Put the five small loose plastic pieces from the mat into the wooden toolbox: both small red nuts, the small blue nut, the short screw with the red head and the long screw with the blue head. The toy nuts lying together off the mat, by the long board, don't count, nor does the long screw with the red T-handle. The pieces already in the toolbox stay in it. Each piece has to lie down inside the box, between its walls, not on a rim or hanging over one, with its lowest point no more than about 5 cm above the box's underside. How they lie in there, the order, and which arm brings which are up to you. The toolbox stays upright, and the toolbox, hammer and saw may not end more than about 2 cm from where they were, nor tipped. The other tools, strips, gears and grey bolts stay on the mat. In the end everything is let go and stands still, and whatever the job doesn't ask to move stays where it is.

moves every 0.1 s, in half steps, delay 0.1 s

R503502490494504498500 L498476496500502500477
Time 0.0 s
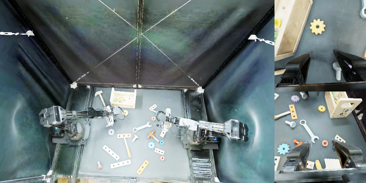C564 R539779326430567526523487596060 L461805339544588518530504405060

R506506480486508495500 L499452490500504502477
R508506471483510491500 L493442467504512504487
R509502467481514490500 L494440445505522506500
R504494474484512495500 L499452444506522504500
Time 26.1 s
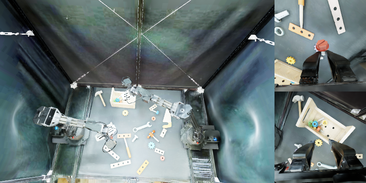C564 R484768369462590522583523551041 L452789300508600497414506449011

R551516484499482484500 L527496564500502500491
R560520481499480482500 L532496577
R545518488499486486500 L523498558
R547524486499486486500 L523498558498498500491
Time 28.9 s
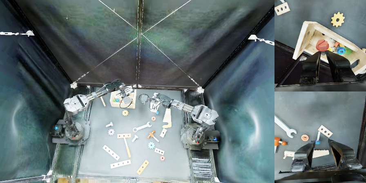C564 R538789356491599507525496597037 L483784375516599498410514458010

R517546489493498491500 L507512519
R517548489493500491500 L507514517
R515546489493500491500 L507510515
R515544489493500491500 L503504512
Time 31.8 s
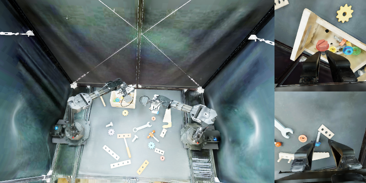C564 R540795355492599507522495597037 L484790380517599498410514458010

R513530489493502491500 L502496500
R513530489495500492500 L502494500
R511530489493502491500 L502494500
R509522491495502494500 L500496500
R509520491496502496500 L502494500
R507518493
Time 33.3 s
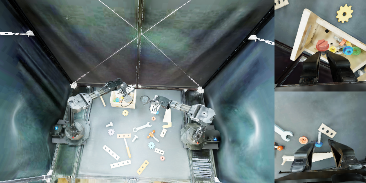C564 R541799355495600505535497594037 L484790380517599498410514458010

R507532487493520491500
R507532485493520491500
R505530484493518493500
R505530484493518493500
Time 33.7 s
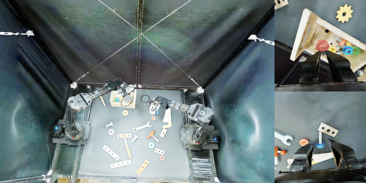C564 R541802354497600503547499588037 L484790380517599498410514458010

R505530484493518493500
R505532484493516493500
R505532486493510493500
R505532486495504494500
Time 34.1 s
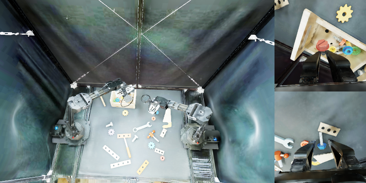C564 R542804353499600501555500583037 L484790380517599498410515458010

R505530488495502494500
R505530488495500494500
R505532486495500494500
R505532488495500494500
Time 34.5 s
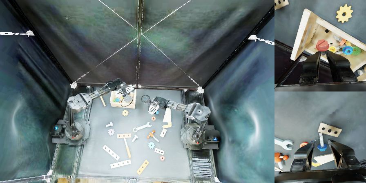C564 R542807353500600500556500583037 L484790380517599498410515458010

R507530489495500494500
R507532489495500492500
R505530488495500494500
R505530488495500494500
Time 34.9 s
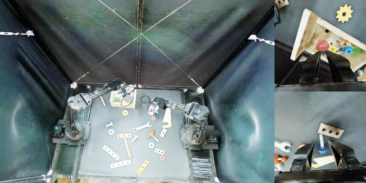C564 R542810353502600498556500583037 L484790380517599498410515458010

R503530488496500494500
R505528490496500494500
R500500500500500500500
R500500500
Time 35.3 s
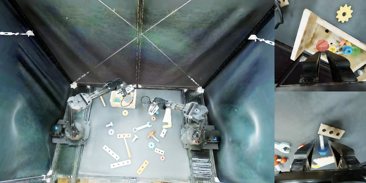C564 R543811352503600498556500583037 L484790380517599498410515458010

hold
R500504498
R500504498
R500504498500500498463
R500502500500500500463
R500504498500500500478
R500504496498500500491
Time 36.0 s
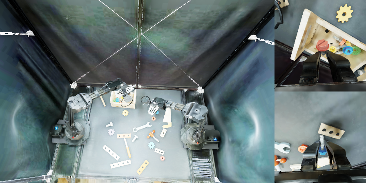C564 R542811353503600499556500583010 L484790380517599498410515458010

R500504496498500498491
R500504496498500498491
R502504496 L500518498
R500504498 L502534494
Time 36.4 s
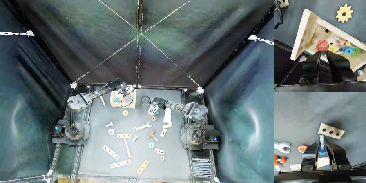C564 R542811353503600498556500583010 L484790380517599498410515458010

R500504498 L499558490500502502491
R500504498 L495578482
R500504498 L493580483498504506491
R500504498 L493572481498504506491
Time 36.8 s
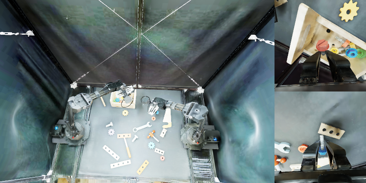C564 R543811353503600498556500583010 L485795381519598501411518458010

R500504498 L493556483498502506491
R500504498 L493546483496502506491
R500504498 L493536483496502506515
R500504498 L495532484496502506515
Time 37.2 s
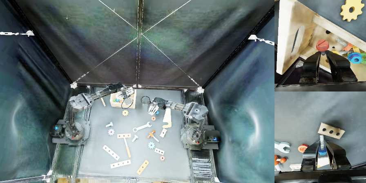C564 R543811353503600498556500583010 L485800380519598501411518459011

L495528484496502506512
R500504498 L493528483496502506500
R500504498 L493528483496502506500
R500504498 L493526485496502506500
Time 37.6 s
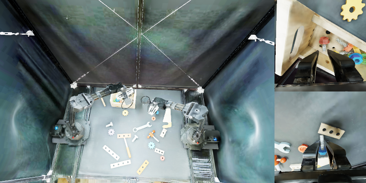C564 R543811353503600498556500583010 L485801380519598501411518459024

R500504498 L493526483496502506500
L493526483496502506500
L493526483496502506500
R500490500 L493526483496502506500
R500480500 L493526483496502506500
R496454502 L495498488
R494430504 L495468494
R471410512505496510491 L478434494
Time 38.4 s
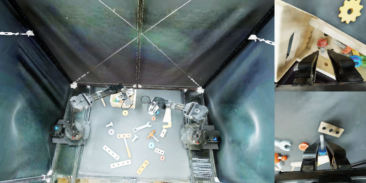C564 R543808352505600497556500583010 L484803378517599499410515460024

R452400520509490515491 L472400498502500500500
R425404530512484521491 L446386498504498500500
R407412535514480523491 L424390500506498500500
R395418538516478525491 L406404498506496502500
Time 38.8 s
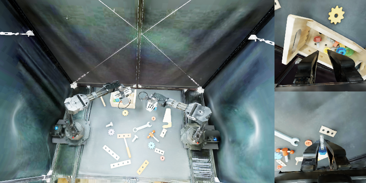C564 R534793357497600502551500586010 L478789376515599499409513461024

R394426540518478524491 L398420494506496504500
R407438535516482521491 L404446492505498506500
R417444529515484519491 L414468493504498506500
R426448528513484517491 L420484492
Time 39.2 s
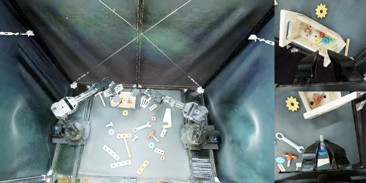C564 R517782363483598510540498592010 L462776375512599502409512460024

R450464518509490511491 L446492496
R448466518509490513491 L448500498502498504500
R438464523513488515491 L442508495
R426460528515486517491 L430508494504498504500
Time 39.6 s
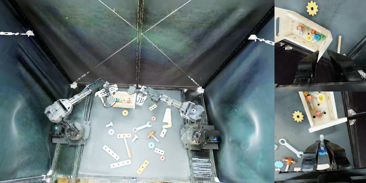C564 R507776367475596514534495594010 L452774373510599503409511460024

R446466518511490513491 L450508498
R446476518513490513491 L454512498
R434482525515488515491 L450522494500500504500
R421482530517484517491 L440524495502498506500
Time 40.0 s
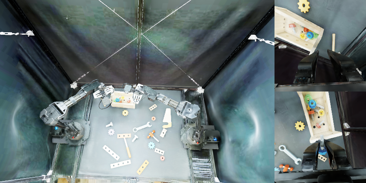C564 R497773371467593518528491596010 L444776372509599505409511460024

R426502528517486517491 L442532495
R432524523517488515491 L444536496
R438538523515490513491 L446538496502498504500
R459518515511492511491 L464526497
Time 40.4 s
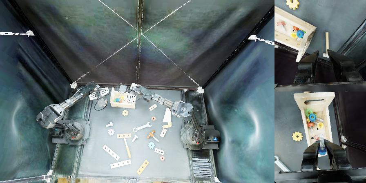C564 R485778376459588523521485597010 L435780371507600506409509460024

R469518510507494509491 L470524498
R475520510507496509491 L470528498
R477528508505498506491 L468530497
R486512503504498504491 L478520498
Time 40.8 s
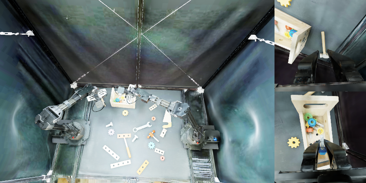C564 R480785378455586525518481596010 L430784371507599507409509461024

R492514499504498502491 L478520498500498504529
R494512498 L476522496500498504529
R494516498 L476524498500498504517
R496512498 L480518498
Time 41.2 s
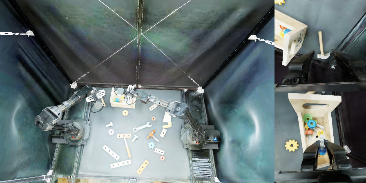C564 R478788379454585526518480596010 L427786370506599508409509460052

R498508498 L482516499
R500508496502498502491 L482518499
R500506496 L484516499
R500504498 L484516499
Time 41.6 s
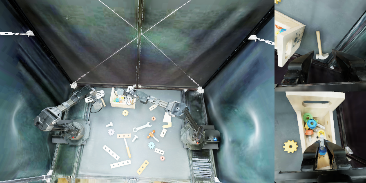C564 R478791379453584526518479596010 L425788370506599509409509460053

R500502496 L482516497
L486514497
R500496496 L488512497
R500492498 L492508499
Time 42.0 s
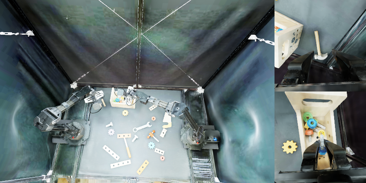C564 R477793379453584527517479596010 L424789370506599509409509460053

R500492496 L492508499
R500494496 L494508500
R500494496 L494508500
R500490496 L494508500
R500492496 L494508500
R500490496 L494508500
R500490496 L494508500
R500494496 L494508500
R500492496 L494508498
R500494496 L494508500
R500490496 L494508500
R500492496 L492508497
R500492496 L494508498
R500490496 L494508500
R500492496 L494508500
R500492496 L494508498
R500492496 L494508498
R498492498 L494508500
R498490498 L494508500
R500488500 L494510498
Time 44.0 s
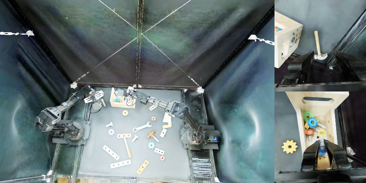C564 R478793378453584526517479596010 L423789370506599509409509460053

R500488502 L494508498
R498488500 L494508498
R500486502 L494508498
R492494505502498504491 L494508498
R485500511504498506491 L494508500
R487510509 L494508498
R489516509 L494508500
R493512507 L494508498
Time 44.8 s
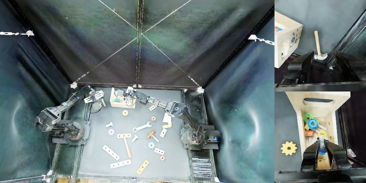C564 R476795379452583527516479596010 L423789370506599509409509460053

R496510506 L494508500
R498500506500500502515 L494508500
R498500504500500500515 L494508498
R498498504500500500512 L494508500
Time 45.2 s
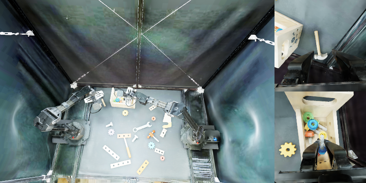C564 R476797379451583527516479596017 L423789370506599509409509460053

R498498504 L494508500
R498494506 L494508498
R496494504 L494508500
R496494504 L494508500
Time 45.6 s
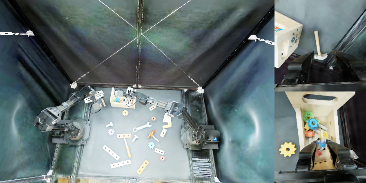C564 R476797379452584526516479596023 L423789370506599509409509460053

R498470506 L494508498
R498446506 L494508500
R508410499498504502500 L494508500
R517380491498504502500 L494508500
R543370469494508498500 L494508498
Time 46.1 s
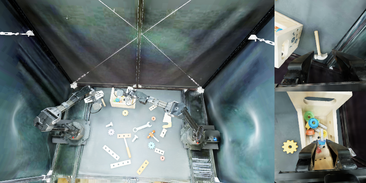C564 R477792378454585525515480597023 L423789370506599509409509460053

R566376453489512493500 L494508500
R576408448487512491500 L494508500
R573440446487510489500 L494508498
R568460449489510489500 L494508498
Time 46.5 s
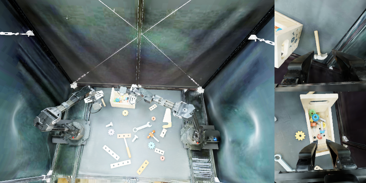C564 R488774371460589522521486597023 L423789370506599509409509460053

R549472464493508491500 L494508498
R549488464493508491500 L494508498
R558504458491508489500 L494508498
R566510451489510489500 L496506498
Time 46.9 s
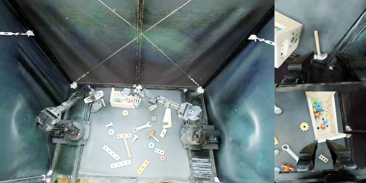C564 R497772364467592518525490596023 L423789370506599509409509460053

R549508464493508493500 L496506498
R549514466493508491528 L498506498
R553526462491508489528 L498506498
R562532457491510489516 L498504500
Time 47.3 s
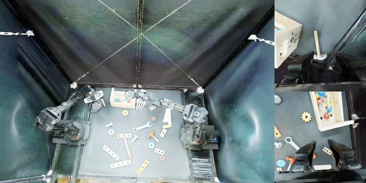C564 R506774358472595516529493596035 L423789370505599509409508460053

R547524468493508491500 L498504500
R547524466493508491500 L498504500
R551530462491508489500 L498506498
R560538457491510487500 L500504498
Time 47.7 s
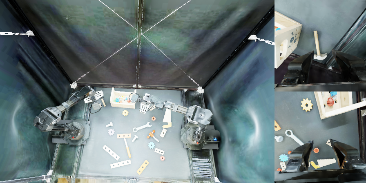C564 R516779351479597511534496594051 L423789370505599509409508460053

R545528467493508491500 L500504500
R547530466493508491500 L500504498
R553534462493508489500 L500504500
R560540457491510487500 L500504500
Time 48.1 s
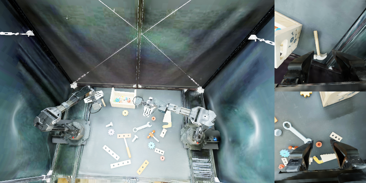C564 R525784344485599508538498592051 L423789370505599509409508460053

R545530465493508489500 L500504500
R536534473495506492500 L500504500
R532536476495506494500 L500504500
R532538476495506494500
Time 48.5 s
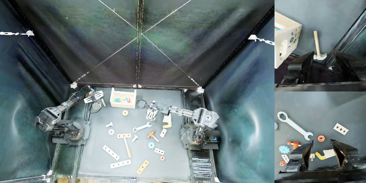C564 R532790339491599505542499591051 L423790370505600508409508460053

R523528484496504494500
R515526489
R511528493
R510528495
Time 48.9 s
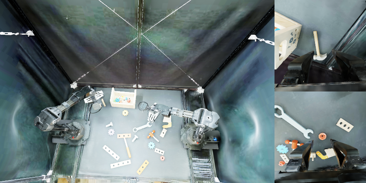C564 R535794336493600504543500590051 L423790370505600508409508460053

R510528495
R508522495
R508524497496502494500
R508526497496502494500
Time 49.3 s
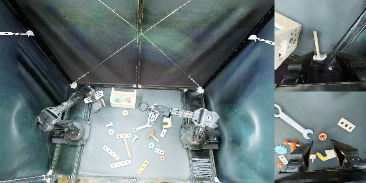C564 R536796336492600504544500590051 L423790370505600508409508460053

R506526496498502496500
R506524496
R506522496
R508518497496502494500
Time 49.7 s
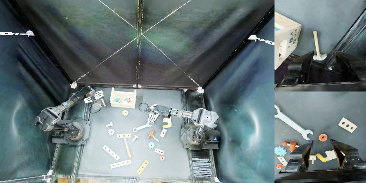C564 R536798336492600504544500590051 L423790370505600508409508460053

R506516498496500494500
R506514498
R504510498
R504508500
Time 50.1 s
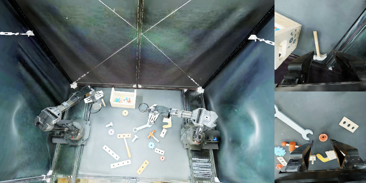C564 R536799335493600503544500590051 L423790370505600508409508460053

R504508500
R502508500
R502508498
R504510498
R502508500
R502508500
R504508500
R502508500
R502508500
R504510500
R504510500
R504510500
R502508498
R502508500
R502508500
R502506500
R502504502
R502504500
R500504500
R502506500
R502510502
R502516502
R502518502
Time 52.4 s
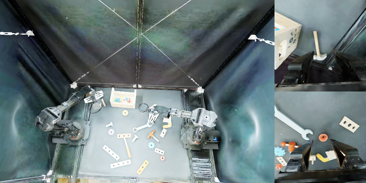C564 R537800335494600503544500590051 L423790370505600508409508460053

R506520500498500494500
R508524501498498494500
R508520501498498494500
R508522503498498494500
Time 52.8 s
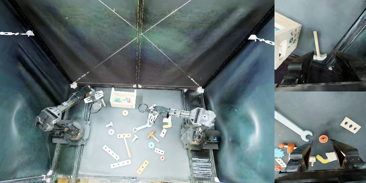C564 R536803336495600503544500590051 L423790370505600508409508460053

R508522503498498494500
R506520502
R506520502498500496500
R508522503498500494500
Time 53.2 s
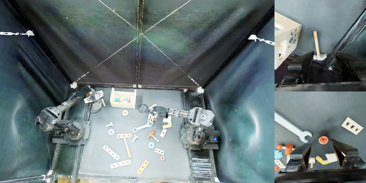C564 R537805336497600502543500590051 L423790370505600508409508460053

R508520501498498494500
R508520503
R506520502498500496500
R508520501
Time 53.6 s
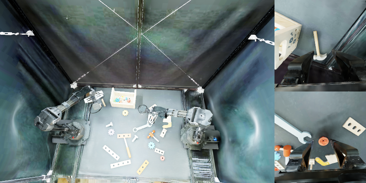C564 R537808336498600501542499591051 L423790370505600508409508460053

R508520501496500494500
R510522501496500494500
R508520501498500494500
R506518502
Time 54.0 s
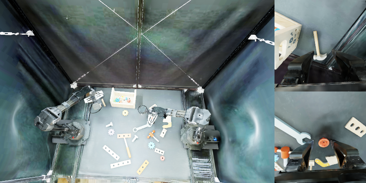C564 R538810335500600500542499591051 L423790370505600508409508460053

R506520502498502496500
R508518501
R500500500500500500500
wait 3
R502500500500500500460
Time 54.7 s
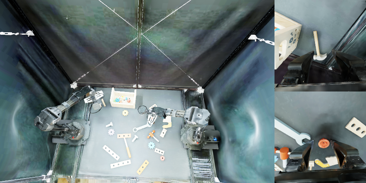C564 R538811335501600500542499591051 L423790370505600508409508460053

R502502500500500500460
R502502500500500500463
R502502500500500498470
R502502498500500498470
